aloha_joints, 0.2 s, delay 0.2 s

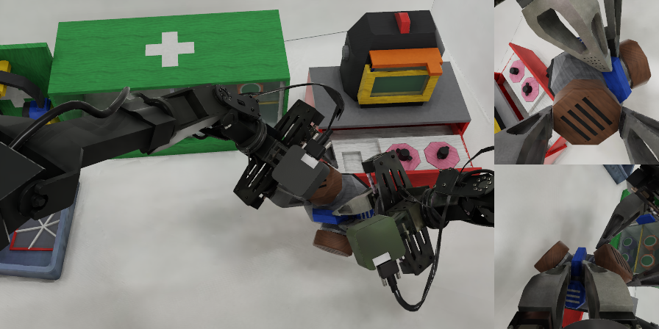R joints 26 -19 64 66 20 -151, 230 -97 176, 35 55 -75, 75 32 58, 13. L joints -35 13 23 -57 44 149, 283 -67 190, -7 -67 -73, -57 63 -53, 56. Camera -104 59 826, 55 -4 -83, -7 -100 0
[-0.613, 0.220, 0.399, -0.992, 0.772, 2.593, 0.80, 0.462, -0.337, 1.111, 1.147, 0.357, -2.637, 0.19]

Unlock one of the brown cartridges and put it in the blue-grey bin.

[-0.616, 0.222, 0.399, -0.993, 0.775, 2.596, 0.21, 0.461, -0.337, 1.111, 1.167, 0.357, -2.653, 0.00]
